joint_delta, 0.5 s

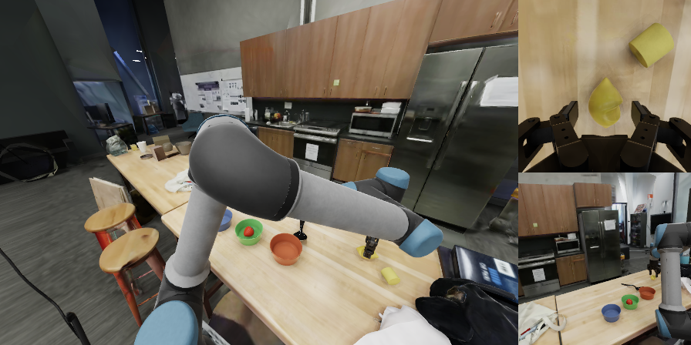R joints -228 -66 94 -118 -90 49, 517 -367 48, 1 0 -100, -99 12 -1, 62. Camera -36 -260 576, 77 46 -44, 50 -87 -5

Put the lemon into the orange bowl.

R500511513479500500499
